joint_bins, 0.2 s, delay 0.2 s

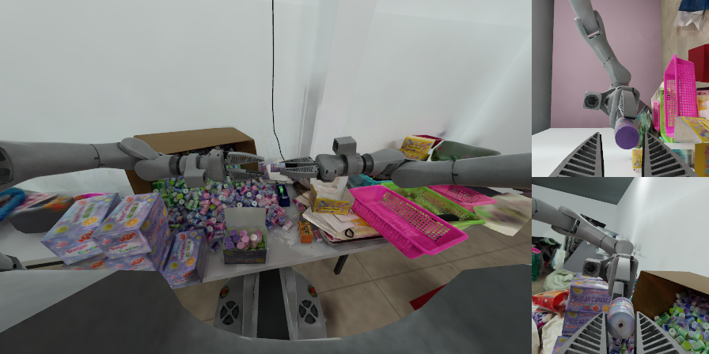R joints 17 -74 -129 -102 78 36 59, 192 -41 384, -1 100 -5, 98 2 19, 28. L joints -7 71 108 -91 37 -64 40, 186 37 392, 0 -100 0, 0 0 -100, 42. Base. Camera -241 24 603, 86 -1 -50, -1 -100 0

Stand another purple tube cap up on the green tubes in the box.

127 128 128 128 128 128 128 53 128 128 128 128 127 128 127 92 128 128 128
